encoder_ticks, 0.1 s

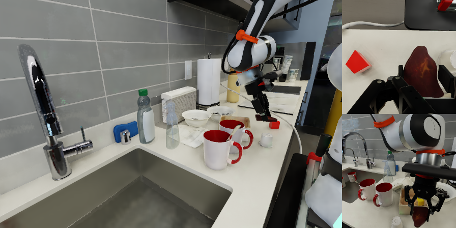R joints -31 7 -10 -141 -20 126 -30, 245 -300 252, -45 0 -89, -4 100 2, 55. Camera 94 462 519, 64 -69 -33, -74 -67 -4
1699,2130,1931,441,1824,3479,1710,55

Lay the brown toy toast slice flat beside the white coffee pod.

1687,2154,1918,394,1776,3585,1683,15
